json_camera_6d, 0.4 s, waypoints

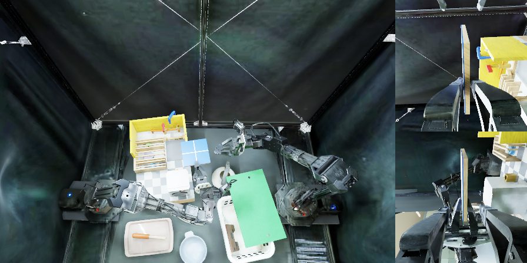R 84 79 1038, -99 13 -7, 0 44 90, 39. L -3 134 1012, -15 -88 44, 0 45 89, 8. Camera 1244, 0 -44 -90
{"right": {"position": [0.084, 0.079, 1.038], "rotation": [-0.151, -0.889, 0.432, -0.003, 0.438, 0.899], "gripper": 0.039}, "left": {"position": [-0.003, 0.134, 1.012], "rotation": [0.989, -0.129, 0.068, -0.003, 0.450, 0.893], "gripper": 0.008}}

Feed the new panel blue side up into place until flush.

{"right": {"position": [0.037, 0.085, 1.035], "rotation": [-0.153, -0.888, 0.434, -0.007, 0.440, 0.898], "gripper": 0.039}, "left": {"position": [-0.002, 0.134, 1.012], "rotation": [0.990, -0.125, 0.065, -0.002, 0.447, 0.894], "gripper": 0.000}}
